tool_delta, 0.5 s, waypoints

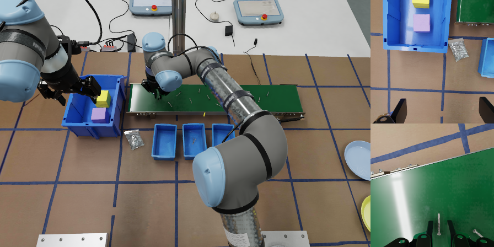R -98 889 596, 0 100 0, 97 0 -23, 20. L -298 609 381, 1 100 1, 100 -1 7, 88. Camera 915, 2 89 46, 100 -2 0

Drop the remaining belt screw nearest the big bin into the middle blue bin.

R499499503500500500493
